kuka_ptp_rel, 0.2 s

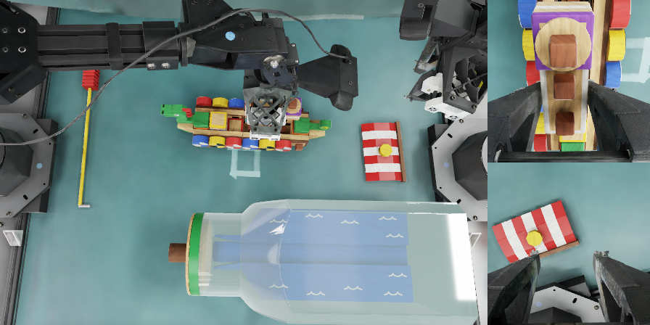R joints -24 -32 38 -1 74 -6, 98 -262 207, 8 15 -99, 95 -31 3, 40. L joints 10 31 -20 1 76 12, 88 -34 117, 1 -3 -100, -100 4 -1, 31. Camera -126 4 667, 21 -1 -98, 1 -100 1

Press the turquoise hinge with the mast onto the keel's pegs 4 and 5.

R: GRIP(40.3)
L: PTP_REL {A1 0.01, A2 0.01, A3 -0.07, A4 0.12, A5 -0.06, A6 0.03}
L: GRIP(0.5)
